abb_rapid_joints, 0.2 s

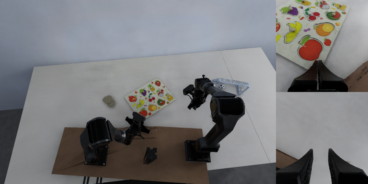R joints -3 101 -51 -5 54 -36, 250 -331 71, -18 -10 -98, 57 -82 -2, 26. L joints -67 105 -23 -50 -39 12, 191 14 16, 61 -41 -68, -55 -83 0, 0. Camera -98 40 976, 46 -1 -89, -3 -100 -1
T_ROB_R: MoveAbsJ [-2.9,100.8,-51.4,-5.1,53.9,-35.6], vmax, fine, tool0;
T_ROB_R: g_MoveTo 25.8;
T_ROB_L: MoveAbsJ [-67.2,105.1,-22.9,-49.9,-39.0,12.4], vmax, fine, tool0;
T_ROB_L: g_MoveTo 0.0;

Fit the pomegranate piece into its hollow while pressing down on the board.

T_ROB_R: MoveAbsJ [-11.5,101.0,-51.4,-7.7,56.3,-36.1], vmax, fine, tool0;
T_ROB_R: g_MoveTo 26.3;
T_ROB_L: MoveAbsJ [-67.2,105.5,-22.5,-50.4,-36.9,12.4], vmax, fine, tool0;
